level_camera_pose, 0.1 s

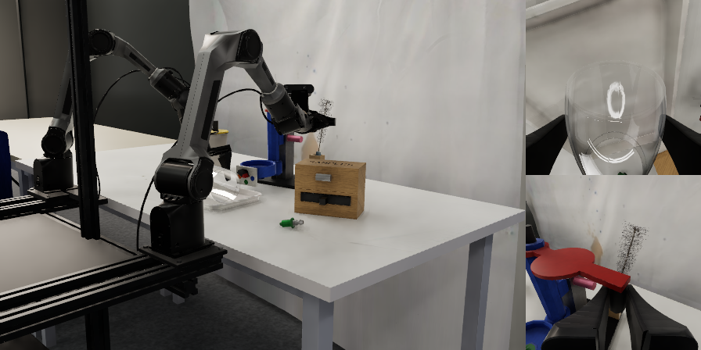R 125 152 1446, 29 12 95, 96 -2 -30, 17. L -140 304 1390, 30 93 -23, 86 -15 49, 99. Camera 349, 0 20 98, 100 0 0
R531538612529512595596498470017 L465576598530593477586485549099

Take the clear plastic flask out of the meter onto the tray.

R531538612529512595596498470000 L465574598529593477586485549100
